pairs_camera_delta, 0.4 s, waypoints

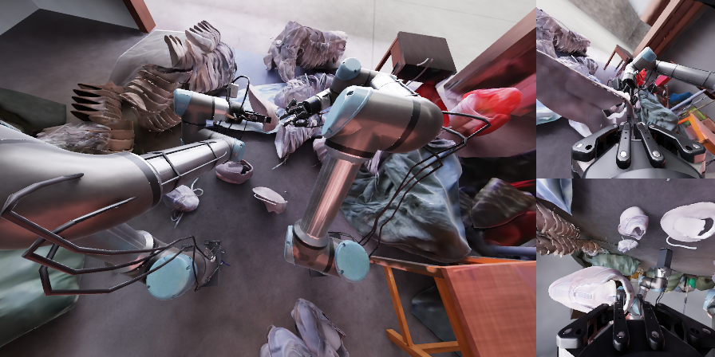R 72 -256 701, -87 48 -10, 49 87 -6, 30. L -3 -237 638, 86 -2 52, 48 42 -77, 6. Camera 953, 3 -36 -93

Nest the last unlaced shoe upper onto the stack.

R: position x=-38 y=+22 z=-7 rotation rx=-0.8 ry=-0.5 rz=+0.1 grip=+1 | L: position x=+0 y=+0 z=+0 rotation rx=+0.0 ry=+0.1 rz=+0.0 grip=-6
